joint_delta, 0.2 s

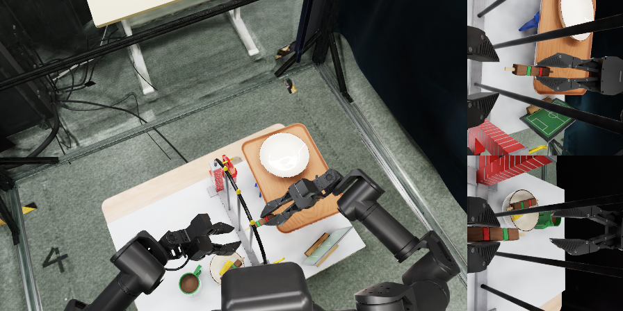R joints -21 -49 35 -100 -19 5 79, 354 -81 172, -26 78 -57, 95 32 1, 21. L joints -2 48 -18 -147 31 65 -31, 301 34 201, 21 -70 -68, -94 -34 6, 43. Camera 17 39 1359, 44 -3 -90, -11 -99 -2

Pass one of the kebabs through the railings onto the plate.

R497488483546486468518479 L647511559514499399513501
